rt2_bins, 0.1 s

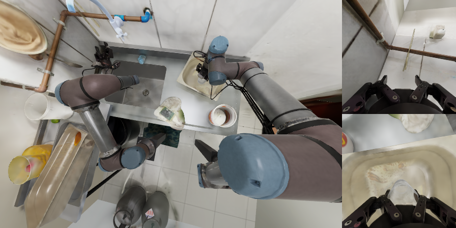R 613 -58 69, 5 -3 -100, 49 87 -1, 74. L 693 705 188, 91 29 29, 21 -94 28, 88. Camera 229 70 773, 9 9 -99, 17 -98 -7

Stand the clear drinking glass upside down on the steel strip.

0 128 128 134 128 128 128 159 128 128 128 128 128 128 0
